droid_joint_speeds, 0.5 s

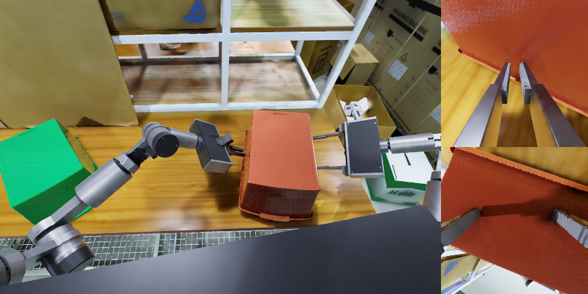R joints 108 -65 -58 -88 69 106 84, 483 -375 112, 44 69 -58, -89 26 -37, 92. L joints -122 -108 143 -71 -39 56 28, 540 -151 92, 13 -78 -61, -99 -15 -1, 12. Torso joints 654. Base. Head -10 52. Camera 143 -10 655, 60 -11 -79, -18 -98 0

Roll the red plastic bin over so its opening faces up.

[-0.15, -0.07, 0.28, -0.34, 0.32, -0.11, -0.43, 0.00, -0.25, -0.08, 0.01, -0.16, 0.06, 0.35, -0.35, 0.87, 0.000, 0.000, 0.000, 0.002, 0.00, 0.00]
